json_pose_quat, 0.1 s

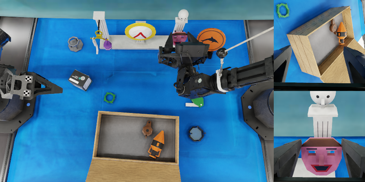R 229 -136 112, 99 2 -15, 2 -100 -1, 53. L 6 219 205, 7 -82 -56, -28 -56 78, 69. Camera -137 -2 687, 28 1 -96, 2 -100 -1
{"right": {"position": [0.229, -0.136, 0.112], "rotation": [0.013, -0.758, -0.004, -0.652], "gripper": 0.053}, "left": {"position": [0.006, 0.219, 0.205], "rotation": [0.457, 0.878, -0.107, 0.097], "gripper": 0.069}}

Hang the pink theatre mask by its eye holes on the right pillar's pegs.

{"right": {"position": [0.238, -0.136, 0.109], "rotation": [0.012, -0.760, 0.000, -0.650], "gripper": 0.012}, "left": {"position": [0.006, 0.220, 0.205], "gripper": 0.070}}
